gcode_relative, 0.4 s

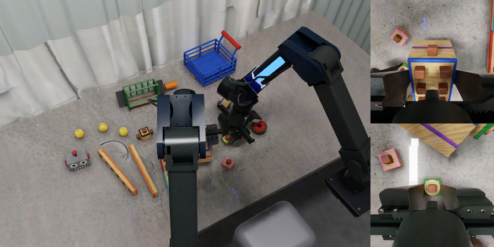R 352 -107 17, -1 27 -96, 100 2 0, 31. L 341 12 89, 8 -33 -94, 48 84 -25, 63. Camera -169 354 1037, 51 -29 -81, -51 -86 -1

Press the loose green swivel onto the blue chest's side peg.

T1 G91 G1 X7.4 Y2.4 Z49.4 A-0.7 B-2.4 C-0.3 S0.0
T2 G91 G1 X25.8 Y-3.2 Z3.4 A-5.8 B6.6 C8.0 S22.5
